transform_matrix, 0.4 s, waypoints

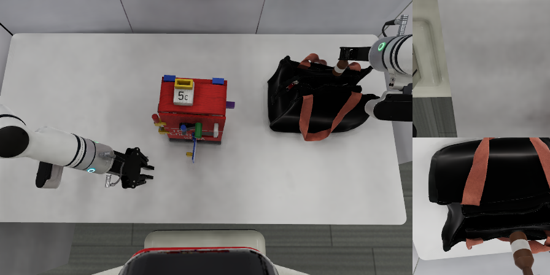R 481 -318 284, 50 -2 -86, 5 100 0, 9. L 249 128 164, -6 -47 -88, 100 -6 -4, 16. Camera 147 -11 866, 25 0 -97, -1 -100 0
right matrix: -0.863 0.047 0.504 0.481 0.041 0.999 -0.023 -0.318 -0.504 0.001 -0.864 0.284; gripper: 0.009
left matrix: 0.034 0.998 -0.059 0.249 0.878 -0.058 -0.474 0.128 -0.477 -0.036 -0.878 0.164; gripper: 0.016

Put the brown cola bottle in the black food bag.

right matrix: -0.865 0.037 0.501 0.480 0.037 0.999 -0.011 -0.316 -0.501 0.009 -0.865 0.274; gripper: 0.000
left matrix: 0.049 0.997 -0.060 0.249 0.875 -0.072 -0.479 0.128 -0.482 -0.029 -0.876 0.164; gripper: 0.015
